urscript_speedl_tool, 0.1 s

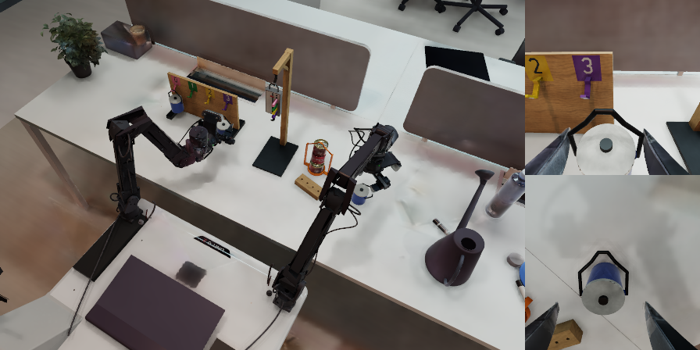R 360 1091 797, 4 100 1, 40 -1 -92, 81. L -148 1045 1035, 40 13 90, 91 2 -41, 65. Camera 1189, 0 80 60, 100 0 0

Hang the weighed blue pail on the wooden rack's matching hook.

speedl(in_tool([0.000, 0.000, 0.000, 0.00, 0.00, 0.00]), a=5) # right
rq_move(16) # right
speedl(in_tool([-0.012, -0.040, 0.012, -0.04, -0.04, 0.01]), a=5) # left
rq_move(186) # left
